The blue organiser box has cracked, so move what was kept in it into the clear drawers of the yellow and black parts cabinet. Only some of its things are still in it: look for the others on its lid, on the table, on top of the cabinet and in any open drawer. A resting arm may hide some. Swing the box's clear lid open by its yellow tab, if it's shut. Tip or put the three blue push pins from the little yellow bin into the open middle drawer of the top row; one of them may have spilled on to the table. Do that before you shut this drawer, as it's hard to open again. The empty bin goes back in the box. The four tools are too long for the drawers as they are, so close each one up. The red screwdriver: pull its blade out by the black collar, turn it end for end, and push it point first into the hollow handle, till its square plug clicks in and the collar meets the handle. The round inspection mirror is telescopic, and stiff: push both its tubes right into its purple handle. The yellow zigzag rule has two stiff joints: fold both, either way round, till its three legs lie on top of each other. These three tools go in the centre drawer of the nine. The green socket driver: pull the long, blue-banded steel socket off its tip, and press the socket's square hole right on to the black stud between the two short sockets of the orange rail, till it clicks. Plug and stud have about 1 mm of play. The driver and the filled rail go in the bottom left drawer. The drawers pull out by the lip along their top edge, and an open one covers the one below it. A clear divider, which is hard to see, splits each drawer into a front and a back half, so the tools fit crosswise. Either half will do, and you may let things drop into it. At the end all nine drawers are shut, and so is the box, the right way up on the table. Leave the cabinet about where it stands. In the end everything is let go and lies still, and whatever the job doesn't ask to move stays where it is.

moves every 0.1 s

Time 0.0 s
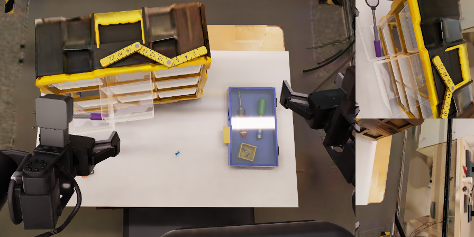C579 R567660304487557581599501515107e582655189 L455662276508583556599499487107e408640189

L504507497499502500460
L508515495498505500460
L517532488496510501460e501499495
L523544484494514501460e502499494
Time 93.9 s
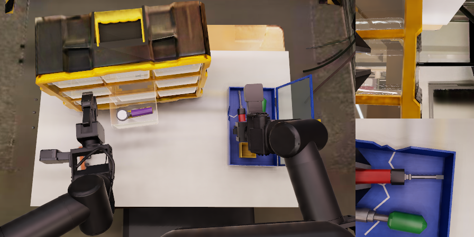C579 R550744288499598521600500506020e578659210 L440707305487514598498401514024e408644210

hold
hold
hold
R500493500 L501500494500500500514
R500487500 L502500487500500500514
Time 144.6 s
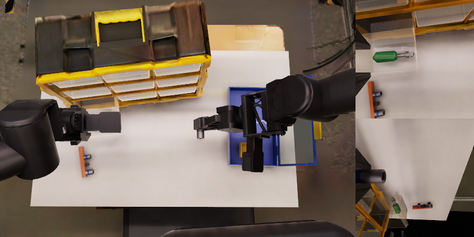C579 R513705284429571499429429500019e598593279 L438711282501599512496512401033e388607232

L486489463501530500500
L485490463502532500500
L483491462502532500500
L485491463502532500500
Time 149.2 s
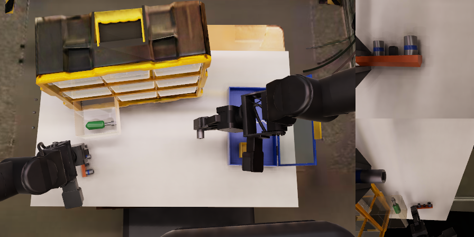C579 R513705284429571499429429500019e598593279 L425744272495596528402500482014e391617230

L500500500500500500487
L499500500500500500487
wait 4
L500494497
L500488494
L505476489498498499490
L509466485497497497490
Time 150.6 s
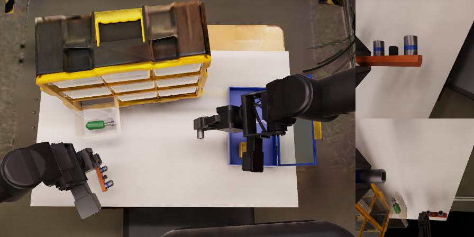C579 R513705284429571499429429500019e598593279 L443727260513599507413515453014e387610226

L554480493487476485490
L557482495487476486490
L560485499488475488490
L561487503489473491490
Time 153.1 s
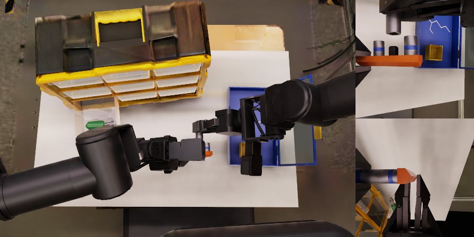C579 R512706281429571499429429499019e598594279 L505713264548588501502500400014e408639233

R499501490
R500500493
R500500495
R500501498
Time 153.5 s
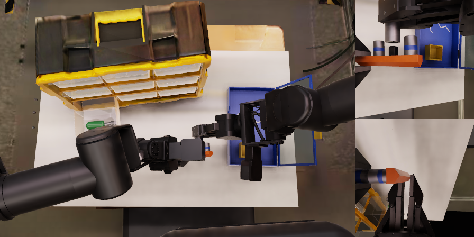C579 R512706279429571499429429500019e598594279 L505713264548588501502500400014e408639233

hold
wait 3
R500499499
R501499498
R501499494
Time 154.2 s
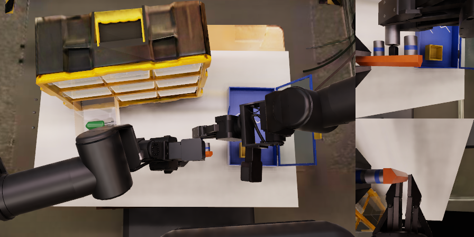C579 R512706278429571499429429499019e598595279 L505713264548588501502500400014e408639233

R501499493
R500499491
R500500491
R500500491
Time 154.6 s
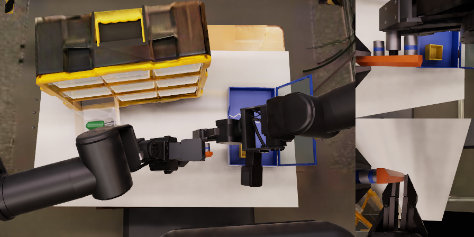C579 R512706276429571500429429499019e599595278 L505713264548588500502500400014e408639232

R500500490
R500500490
R500500494
R500500496
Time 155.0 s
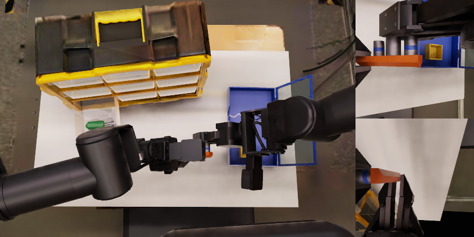C579 R512706274429571500429429499019e600595278 L505713264548588500501499400014e408639232

R500500496
R500500496
R500500496
R500500496
R500500497
R499500497
R499500497
R500500497
R500500497500500500516
R499500497500500500516
R500500498499500500513
R501500505
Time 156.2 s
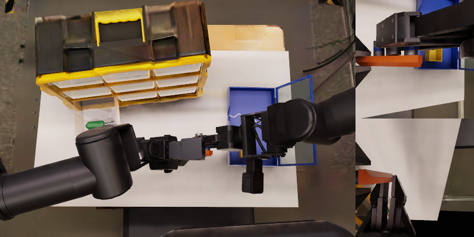C579 R513706272429571498429429500032e600595278 L505713265548588501502500400014e408639233

R500499505 L500500498
R499499503
R499499502
hold
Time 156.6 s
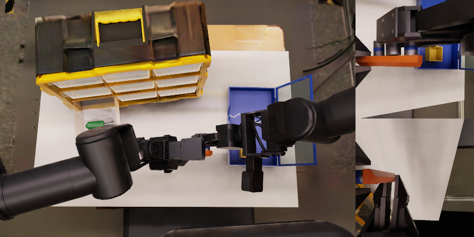C579 R512706273429571499429429500033e600595278 L505713264548588501502500400014e408639233

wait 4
R503497502
R507494505
R519483508
R528474509
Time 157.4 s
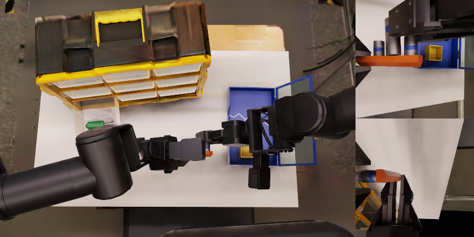C579 R517701275429571498429429500033e605590276 L505713264548588501502500400014e408639233

R533465512508506502500
R534461513515511504500
R535459510519517506500 L496499502503505501490
R534457512523521507500 L493497503506510502490
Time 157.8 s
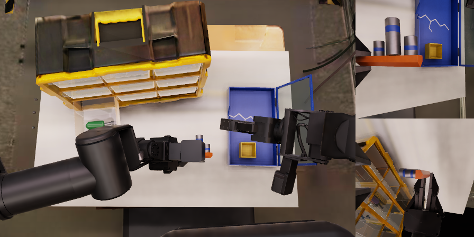C579 R530685282427562528434425493033e623583262 L504713264547588500497502400014e407637234

R534457509523522508500e553516429 L484493508512519504490
R534458509523522508500e545525425 L479489510517526505490
R536461510523523508500 L475489512519528507490
R535463507522522507500 L475489511519529507490
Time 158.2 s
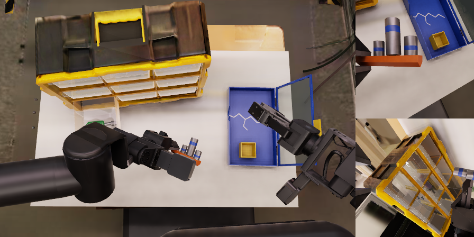C579 R544666288436535568440422484033e638591238 L497709268541591505460523411014e401627238

R536476501518519503500e508524467 L475488512519529507490
R536488496514516500500e504523476 L474489513519529507490
R539506491509514496500 L475489513519529507490
R538517485504511492500 L473490513519529507490
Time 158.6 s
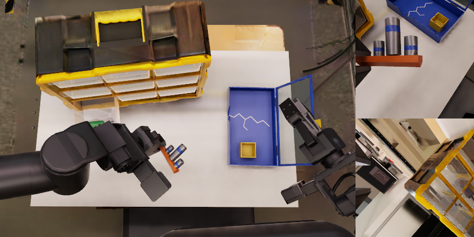C579 R559661288453520586435427482033e640598230 L487704272537592514425538445014e394616239

R537532479499507488500e503508480 L474491514519529507490
R539540476496506485500e504505478 L474492515519528507490
R542545474494506483500 L475493516519528507490
R541544473494505484500 L475495516518528508490
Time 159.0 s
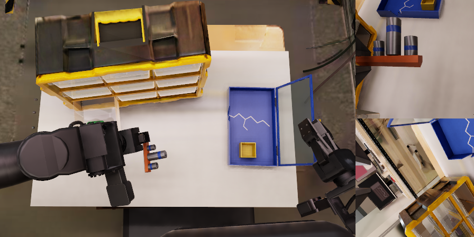C579 R575676279467532589419442491033e641601224 L478701276535591523408537493014e390608236

R539542474494505485500 L476496517518529508490
R536541475494505485500 L477497518518529508490
R528534479495503488500e498510494 L477499518518528508490
R523528482496502490500e499509492 L478500518518528508490
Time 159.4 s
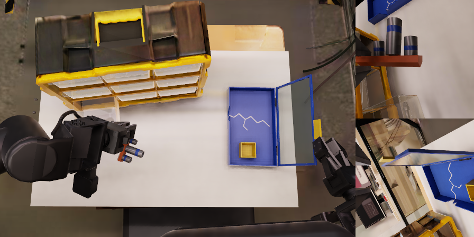C579 R588691271480543588409458500033e640605223 L469700282536588531412522541014e388603235

R517518487497502493500 L477501517518528508490
R510512491498501496500 L478502517518528508490
R503505496 L478504517517528509490
R500502498 L478505517517529509490
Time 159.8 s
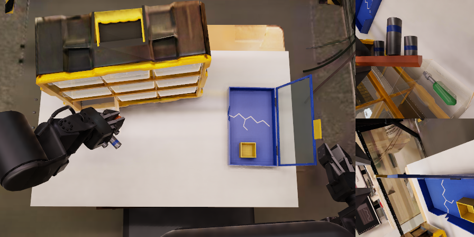C579 R592695268484546587407463502033e640607222 L461701289541583537437496578014e386601232

R499500500 L478505516517528509490
Re501499494 L478506514516526508490
Re501499493 L482505512513522506490
R502500498 L483505510511517506490
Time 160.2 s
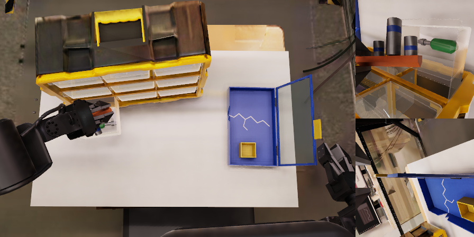C579 R592695268483546587407463502033e640606221 L454703294546580539470473591014e385600229

L489503507507511504490
L492503504504507503490
L496501503502503501490
L497500501
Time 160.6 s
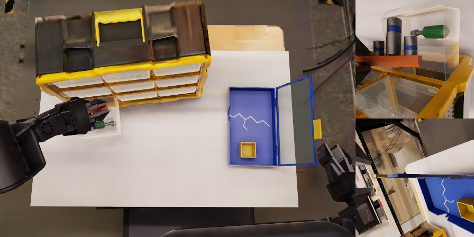C579 R592695268483546587407463502033e640606221 L452704296547579539479467592014e385600228

L498500501
hold
hold
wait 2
L499505501
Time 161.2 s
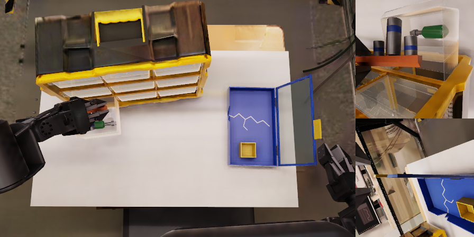C579 R592695268483546587407463502033e640606221 L451704296547579539479467592014e385600229

L499510501
L499517500
L499522499
L499522498
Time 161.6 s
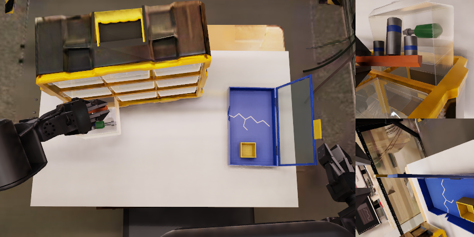C579 R592695268483546587407463502033e640606221 L450710297547579540478467592014e386603232

L500520498
L501515499
L501513499
L501509498
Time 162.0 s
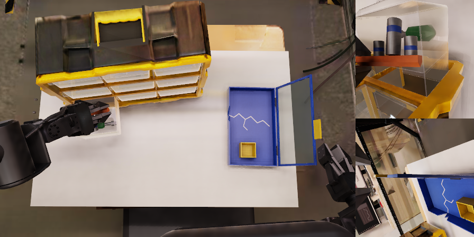C579 R592695268483546587407463502033e640606221 L450715297547579540479467592014e388605234

L501506498
L501503499
L501502499
hold
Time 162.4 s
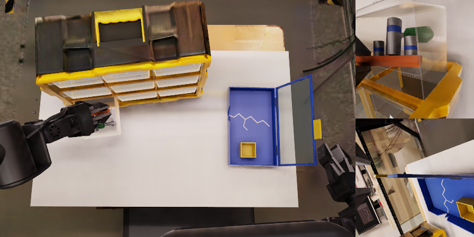C579 R592695268483546587407463502033e640606221 L450717296547579539479467592014e388606235

hold
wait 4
L500500500500500500514
L500500500500500500514
L500500500500500500512
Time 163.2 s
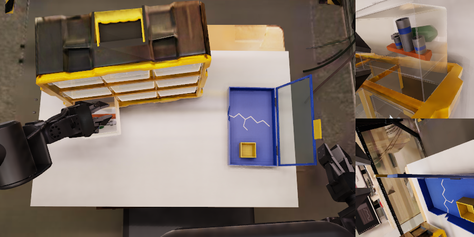C579 R592695268483546587407463502033e640606221 L451717296547579539479467592025e388606235

hold
hold
hold
hold
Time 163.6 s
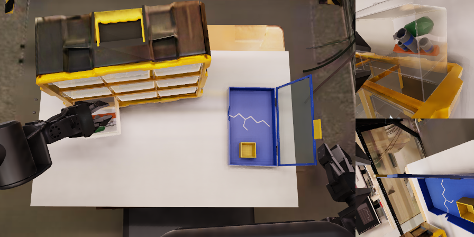C579 R592695268483546587407463502033e640606221 L451717296547579539479467592026e388606234

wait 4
R499503505500500500495 L500493499
R498505511500500500495 L500487497
R496507518 L500475492501499501500
R495509521 L501467488
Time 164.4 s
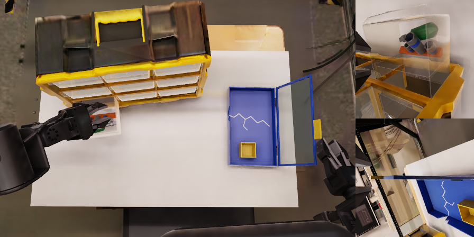C579 R592698273484547587407463503029e639608223 L451710293546580540478467592026e386603230

R491507520502499498500 L502478470508496506500
R487504518502499495500 L500493455514492511500
R474498512503497486500e494510508 L504507438514491513500
R477494507504497487500e496508504 L504507460507495507500
